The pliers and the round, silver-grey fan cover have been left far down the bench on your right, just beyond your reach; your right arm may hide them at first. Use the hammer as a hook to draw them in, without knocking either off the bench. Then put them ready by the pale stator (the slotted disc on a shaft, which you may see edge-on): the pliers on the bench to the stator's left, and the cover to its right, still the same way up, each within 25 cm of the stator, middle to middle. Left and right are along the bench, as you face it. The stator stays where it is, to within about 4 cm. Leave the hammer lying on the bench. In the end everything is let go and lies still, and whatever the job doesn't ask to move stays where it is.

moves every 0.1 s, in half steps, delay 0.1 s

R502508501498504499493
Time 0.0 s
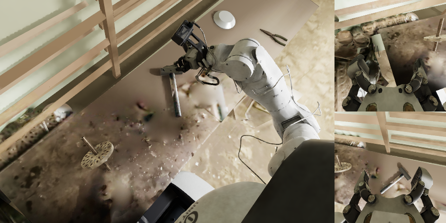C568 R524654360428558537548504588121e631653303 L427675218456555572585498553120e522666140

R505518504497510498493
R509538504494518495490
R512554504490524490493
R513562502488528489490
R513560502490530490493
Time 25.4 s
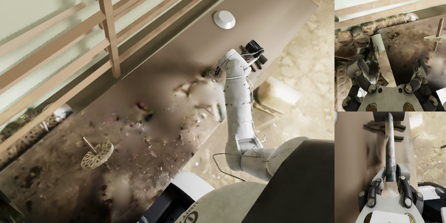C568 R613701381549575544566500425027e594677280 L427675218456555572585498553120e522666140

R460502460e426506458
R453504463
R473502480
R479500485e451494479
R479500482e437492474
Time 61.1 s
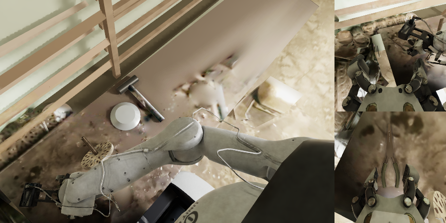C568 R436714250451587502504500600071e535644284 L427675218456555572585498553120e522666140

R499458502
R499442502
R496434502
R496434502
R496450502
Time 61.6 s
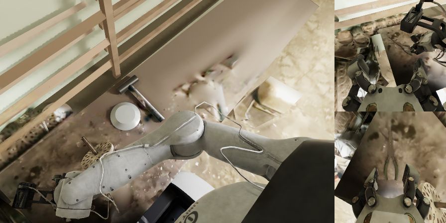C568 R436702250452588502504500600071e535640288 L427675218456555572585498553120e522666140

R496464502
R499482502
R499492502
hold
hold
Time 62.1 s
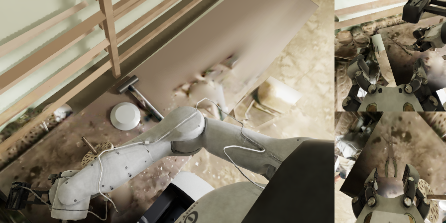C568 R436697250451587502504500600071e534637289 L427675218456555572585498553120e522666140

hold
hold
hold
hold
hold
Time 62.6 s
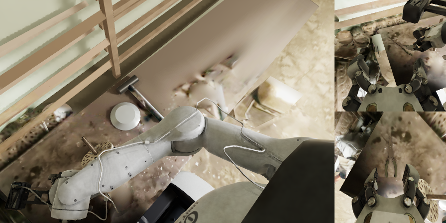C568 R436696250451587502504500600071e534637289 L427675218456555572585498553120e522666140

hold
hold
hold
hold
hold
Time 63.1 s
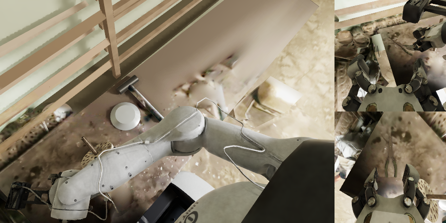C568 R436696250451587502504500600071e534637289 L427675218456555572585498553120e522666140

done
